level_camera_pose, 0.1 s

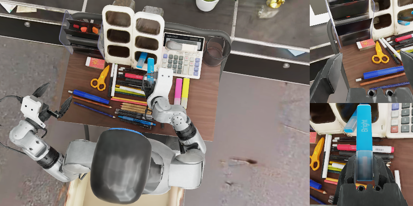R -6 917 229, -21 68 70, 94 34 -4, 24. L -300 844 179, 48 28 84, 87 -3 -49, 84. Camera 1014, 1 99 17, 100 -1 0
R499729307479568570594534496024 L425711295548528584587497451084

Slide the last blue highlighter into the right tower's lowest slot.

R498729307479568570594534496021
